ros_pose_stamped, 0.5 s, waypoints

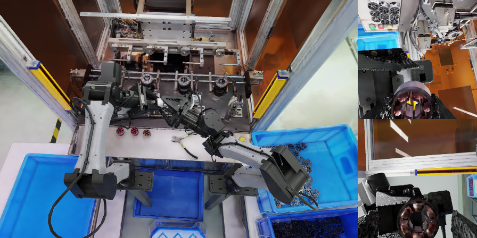R 212 76 415, 42 88 22, -4 26 -97, 67. L 211 98 419, 27 -76 -60, 96 21 17, 35. Camera -196 6 1076, 47 1 -88, 4 -100 1
right_pose: {position: {x: 0.2124, y: 0.0761, z: 0.4151}, orientation: {x: -0.599, y: 0.182, z: -0.113, w: 0.771}}
right_gripper: {position: 0.0673}
left_pose: {position: {x: 0.2110, y: 0.0975, z: 0.4193}, orientation: {x: 0.589, y: 0.672, z: -0.219, w: 0.391}}
left_gripper: {position: 0.0349}

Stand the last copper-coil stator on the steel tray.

right_pose: {position: {x: 0.2128, y: 0.0766, z: 0.4143}, orientation: {x: -0.601, y: 0.180, z: -0.109, w: 0.771}}
right_gripper: {position: 0.0278}
left_pose: {position: {x: 0.2102, y: 0.0982, z: 0.4187}, orientation: {x: 0.589, y: 0.673, z: -0.220, w: 0.390}}
left_gripper: {position: 0.0240}
